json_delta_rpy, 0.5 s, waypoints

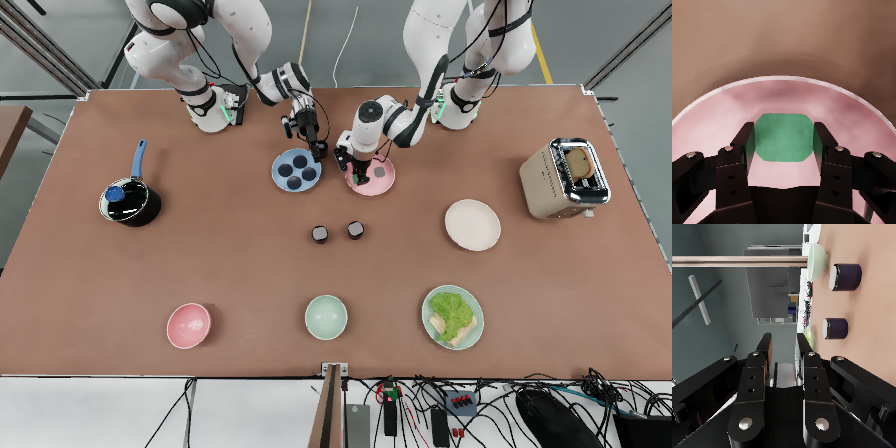R 298 -55 164, 97 24 0, 0 0 -100, 26. L 298 98 15, 2 -4 -100, -95 -32 -1, 49. Camera 822 24 940, -33 -1 -94, 0 100 -1

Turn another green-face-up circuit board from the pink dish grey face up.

{"right": {"position": {"x": 15.7, "y": 2.1, "z": -3.1}, "rotation": {"roll": -0.3, "pitch": 0.1, "yaw": -0.4}, "grip": 0.29}, "left": {"position": {"x": 3.2, "y": 2.9, "z": 17.4}, "rotation": {"roll": 0.1, "pitch": -0.5, "yaw": 0.5}, "grip": 0.47}}
